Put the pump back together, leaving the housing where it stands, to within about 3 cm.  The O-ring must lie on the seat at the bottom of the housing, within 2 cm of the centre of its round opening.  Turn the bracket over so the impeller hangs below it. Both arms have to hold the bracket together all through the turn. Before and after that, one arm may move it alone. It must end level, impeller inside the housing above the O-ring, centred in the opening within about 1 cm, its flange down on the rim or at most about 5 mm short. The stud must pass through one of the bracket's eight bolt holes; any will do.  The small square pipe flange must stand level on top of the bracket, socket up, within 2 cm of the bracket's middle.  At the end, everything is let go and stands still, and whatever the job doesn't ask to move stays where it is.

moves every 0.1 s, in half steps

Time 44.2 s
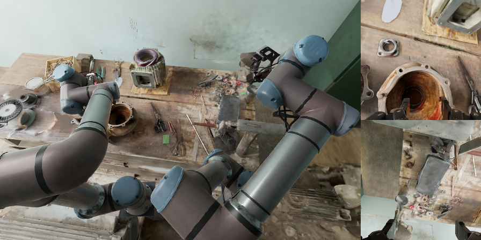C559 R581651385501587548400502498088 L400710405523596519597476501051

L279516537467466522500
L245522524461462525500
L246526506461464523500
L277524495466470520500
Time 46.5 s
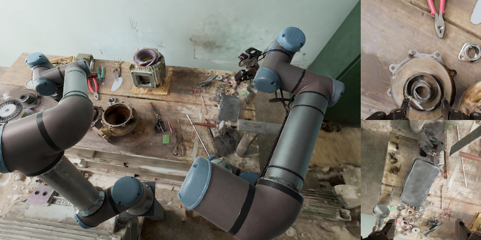C559 R571669399489595529401492489088 L353714408506600498596495527051

R364680590451476501500
R334704578448474494500
R360666558458478494500
R330696546454476487500
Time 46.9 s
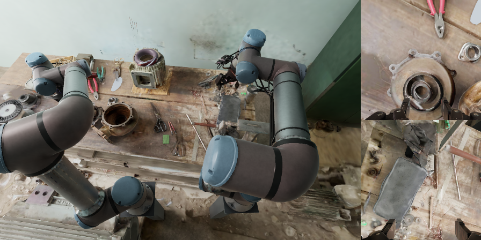C559 R554691409487599508402489481088 L353714408506600498596495527051

R310716526453474481500
R344674515463478483500
R329692497463476479500
R329696479466474475500
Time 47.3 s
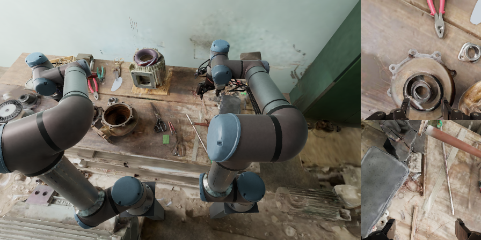C559 R534714411495599490404492473088 L353714408506600498596495527051

R366654478475480481500
R368654466476480479500
R387636462479482480500
R409610466485484483500
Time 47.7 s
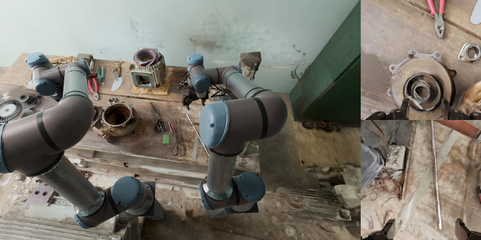C559 R517733408505598479406497466088 L353714408506600498596495527051

R436578473490490488500
R462548485493494493500
R479526492497496495500
R491512496
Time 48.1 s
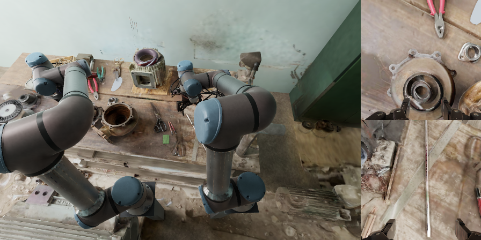C559 R511740405509597476407500462088 L353714408506600498596495527051

R496506499
hold
hold
hold
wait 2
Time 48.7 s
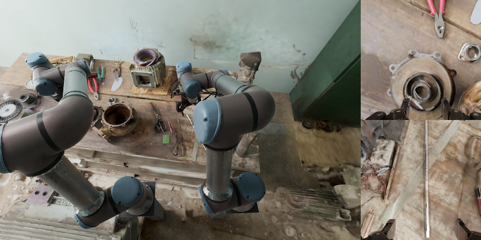C559 R511741405510597476408500462088 L353714408506600498596495527051

R500500498500500500480
R500502498500500500480
R501504496500500500480
R499506496
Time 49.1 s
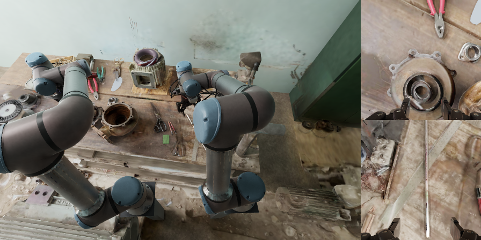C559 R511741405510597476408500462071 L353714408506600498596495527051

R499508494500500500492
R499508494
R499508494
R499508494
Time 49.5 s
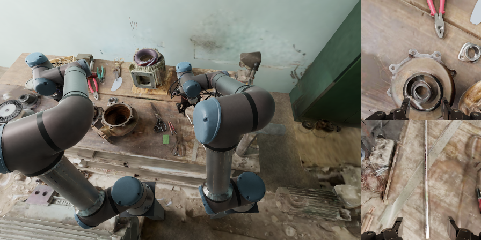C559 R511741405510597476408500462067 L353714408506600498596495527051

R499508494
R499510494
R501510494
R501510494
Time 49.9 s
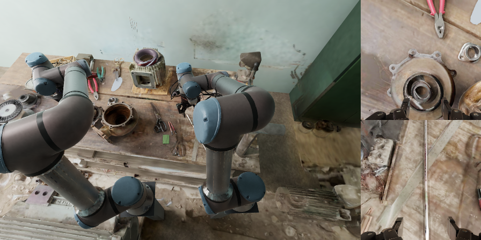C559 R511742404510597476408500462067 L353714408506600498596495527051

R501508496
R499508496500500500480
R499508496500500500480
R499508494500500500480
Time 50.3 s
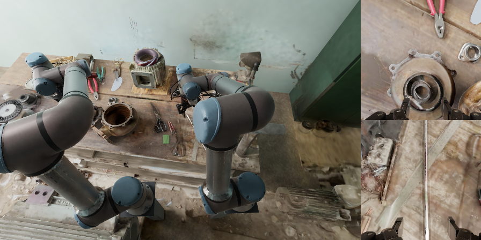C559 R511743404510597476408500462062 L353714408506600498596495527051

R499508494
R499508494500500500492
R499508494
R499508494
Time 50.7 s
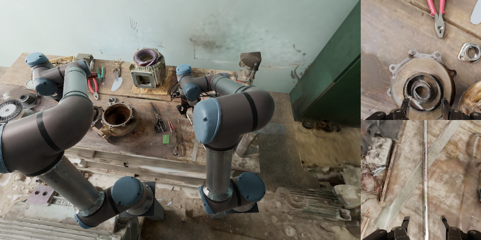C559 R511744404510597477408500462047 L353714408506600498596495527051

R501508494
R501508494
R501510494
R499510494
